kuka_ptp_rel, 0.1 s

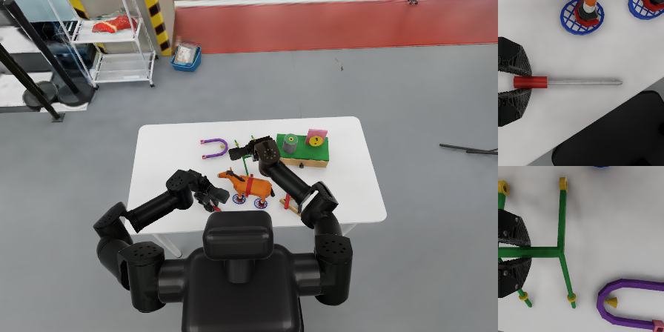R joints -51 -13 55 -69 48 26 69, 613 -58 73, 36 11 -93, 89 26 38, 14. L joints -43 44 -68 -106 -23 24 -77, 371 125 19, -10 -19 -98, -87 50 0, 15. Camera -96 -15 1280, 47 -2 -88, -3 -100 0

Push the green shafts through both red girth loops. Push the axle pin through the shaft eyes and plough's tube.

R: PTP_REL {A1 0.01, A2 0.01, A3 0.00, A4 0.08, A5 -0.03, A6 -0.02, A7 -0.16}
R: GRIP(0.0)
L: PTP_REL {A1 -0.03, A2 -0.02, A3 0.07, A4 0.01, A5 -0.04, A6 -0.04, A7 -0.03}
L: GRIP(0.0)
